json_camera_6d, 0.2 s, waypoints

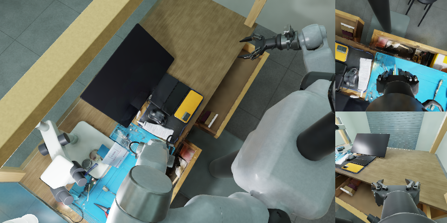R 355 -309 1112, -80 2 60, 21 -93 30, 89. L -54 225 1011, 0 29 96, -25 93 -28, 20. Camera 1059, 0 -29 -96
{"right": {"position": [0.355, -0.309, 1.112], "rotation": [-0.568, -0.361, -0.740, 0.205, -0.932, 0.298], "gripper": 0.089}, "left": {"position": [-0.054, 0.225, 1.011], "rotation": [0.968, 0.242, -0.071, -0.252, 0.927, -0.278], "gripper": 0.020}}

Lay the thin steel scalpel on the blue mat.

{"right": {"position": [0.355, -0.309, 1.112], "rotation": [-0.568, -0.361, -0.740, 0.205, -0.932, 0.298], "gripper": 0.089}, "left": {"position": [-0.054, 0.228, 1.024], "rotation": [0.967, 0.245, -0.072, -0.255, 0.928, -0.273], "gripper": 0.019}}
